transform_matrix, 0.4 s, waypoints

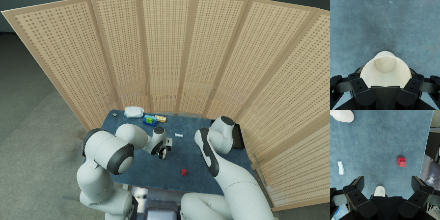R 326 -262 302, 0 17 -99, -100 0 0, 85. L 376 3 77, -1 -7 -100, -100 -3 1, 65. Camera -104 -22 1148, 66 2 -75, 7 -100 3
right matrix: -0.003 -1.000 0.004 0.326 -0.986 0.004 0.169 -0.262 -0.169 -0.004 -0.986 0.302; gripper: 0.085
left matrix: 0.031 -0.999 -0.012 0.376 -0.997 -0.030 -0.073 0.003 0.073 0.014 -0.997 0.077; gripper: 0.065

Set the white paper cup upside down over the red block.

right matrix: 0.012 -1.000 0.008 0.293 -0.893 -0.007 0.450 -0.260 -0.450 -0.013 -0.893 0.260
left matrix: 0.016 -1.000 0.006 0.353 -0.935 -0.017 -0.353 -0.005 0.353 0.000 -0.935 0.179
